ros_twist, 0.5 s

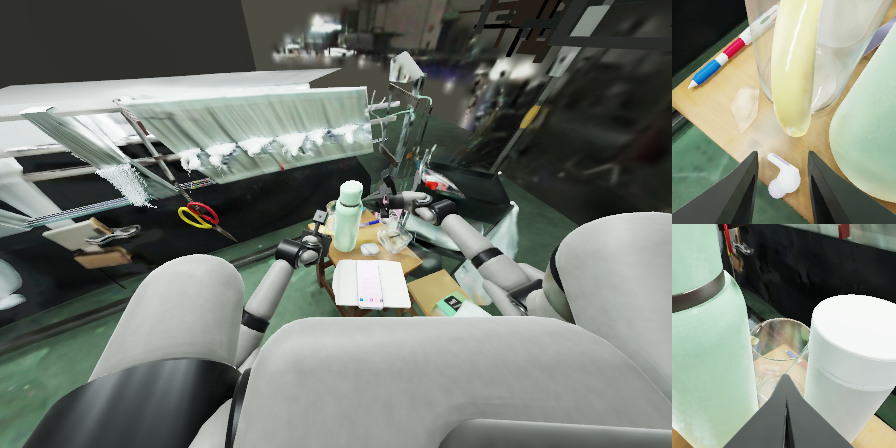R 569 -45 148, 18 96 -22, 98 -18 0, 0. L 513 88 19, 72 -29 -63, -38 -92 0, 33. Base. Camera 63 57 556, 70 -2 -71, -1 -100 2

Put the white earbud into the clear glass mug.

right_twist: {linear: {x: 0.000, y: 0.000, z: 0.000}, angular: {x: 0.00, y: 0.00, z: 0.00}}
right_gripper: {position: 0.000}
left_twist: {linear: {x: 0.002, y: -0.007, z: -0.006}, angular: {x: 0.00, y: -0.01, z: -0.01}}
left_gripper: {position: 0.020}
cmd_vel: {linear: {x: 0.000, y: 0.000}, angular: {z: 0.000}}
